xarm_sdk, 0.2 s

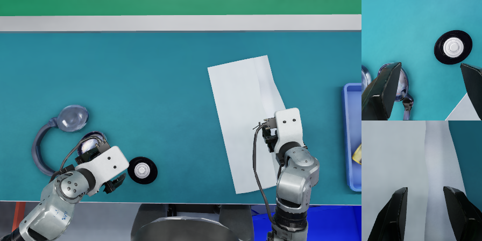R 260 -188 65, 60 14 -79, 20 -98 -2, 36. L 154 179 119, 31 -32 -90, -82 -57 -9, 64. Camera 171 13 829, 12 3 -99, 4 -100 -2
right.set_servo_cartesian([260.0, -188.2, 65.0, -178.2, -38.2, 10.5])
right.set_gripper_position(377)
left.set_servo_cartesian([153.9, 179.2, 118.9, -174.5, -25.8, -57.8])
left.set_gripper_position(660)

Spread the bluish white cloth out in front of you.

right.set_servo_cartesian([268.4, -183.4, 33.2, -179.6, -37.4, 11.6])
right.set_gripper_position(373)
left.set_servo_cartesian([136.4, 143.4, 67.9, -179.8, -15.5, -65.7])
left.set_gripper_position(612)
